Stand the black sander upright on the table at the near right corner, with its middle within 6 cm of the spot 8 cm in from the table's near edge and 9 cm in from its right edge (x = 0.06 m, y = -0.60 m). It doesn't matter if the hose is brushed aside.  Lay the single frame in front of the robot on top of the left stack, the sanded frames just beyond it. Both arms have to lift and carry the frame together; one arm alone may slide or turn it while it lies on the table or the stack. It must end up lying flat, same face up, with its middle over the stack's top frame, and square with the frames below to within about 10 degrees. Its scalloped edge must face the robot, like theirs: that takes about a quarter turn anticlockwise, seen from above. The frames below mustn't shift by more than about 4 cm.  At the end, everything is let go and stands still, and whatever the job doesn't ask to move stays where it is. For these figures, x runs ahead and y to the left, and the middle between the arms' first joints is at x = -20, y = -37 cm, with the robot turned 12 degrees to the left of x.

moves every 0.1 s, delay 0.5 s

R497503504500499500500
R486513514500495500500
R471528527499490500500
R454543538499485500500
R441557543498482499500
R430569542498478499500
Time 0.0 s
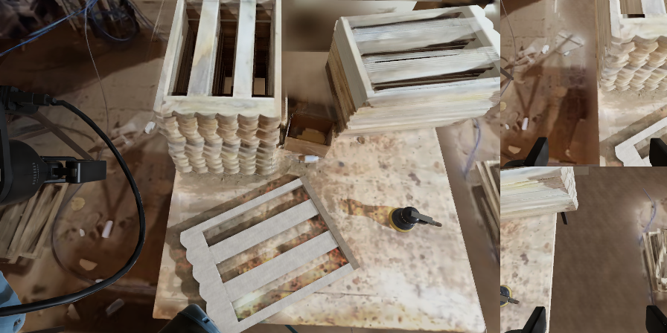C565 R684604290501589546600500496087 L429603298501589546600501495087

R422579535498475499500
R418585524499474500500
R417589511499473499500
R422588498499473499500
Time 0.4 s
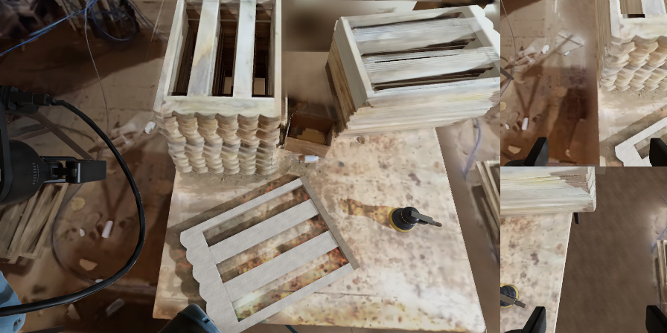C565 R670617303494589545599500512087 L429603298501589546600501495087

R429584486499474499500
R439576477499476500500
R450566473499479500500
R461553473499482500500
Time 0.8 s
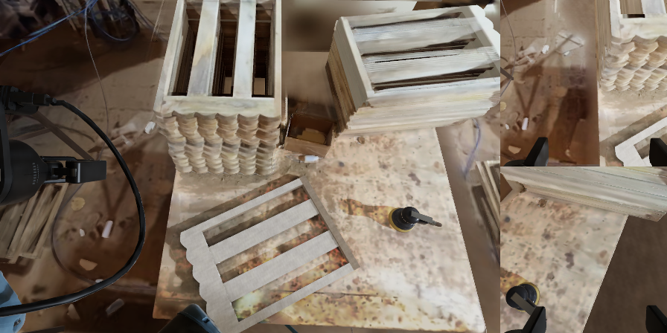C565 R641647313481590540590500543087 L429603298501589546600501495087

R473539477499486500500
R484524484500491500500
R494511493500496500500
R498503498
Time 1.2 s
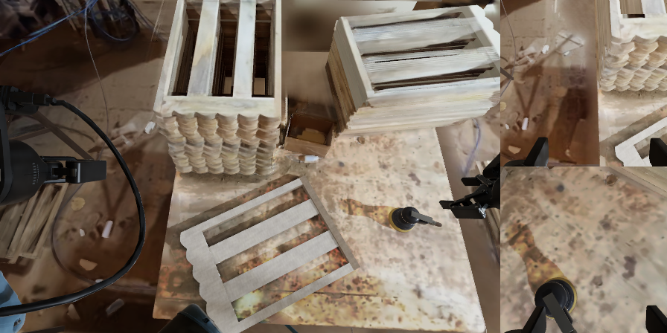C565 R618675306471590531573500569087 L429603298501589546600501495087

hold
hold
hold
R499505500500500500488
